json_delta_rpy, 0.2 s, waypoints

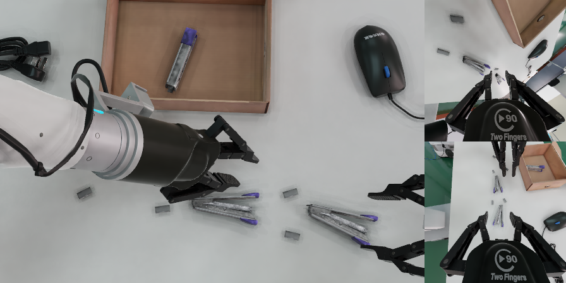R 383 -193 107, 14 66 -74, 98 -21 0, 60. L 457 -33 82, 7 -56 -83, 67 -59 45, 37. Camera 299 -2 847, 25 1 -97, 0 -100 -1

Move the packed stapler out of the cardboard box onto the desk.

{"right": {"position": {"x": 0.0, "y": -0.3, "z": -0.1}, "rotation": {"roll": -0.1, "pitch": 0.0, "yaw": 0.0}}, "left": {"position": {"x": 40.8, "y": 29.6, "z": 11.4}, "rotation": {"roll": 9.9, "pitch": -12.5, "yaw": -12.5}}}
